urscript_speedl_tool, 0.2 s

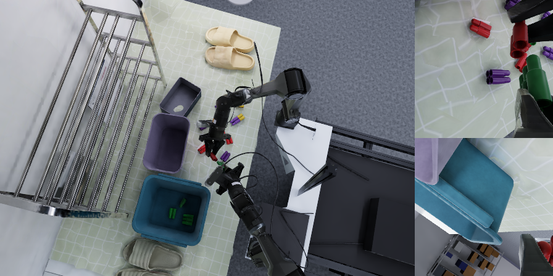R 18 1154 244, -20 61 -76, 83 52 20, 24. L 69 1117 171, -19 76 62, 59 -41 69, 14. Camera 1309, 0 97 26, 100 0 0

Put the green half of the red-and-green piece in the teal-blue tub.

speedl(in_tool([0.009, -0.001, -0.002, 0.02, 0.00, 0.00]), a=5) # right
rq_move(255) # right
speedl(in_tool([-0.018, 0.002, -0.028, 0.00, 0.00, 0.00]), a=5) # left
rq_move(255) # left
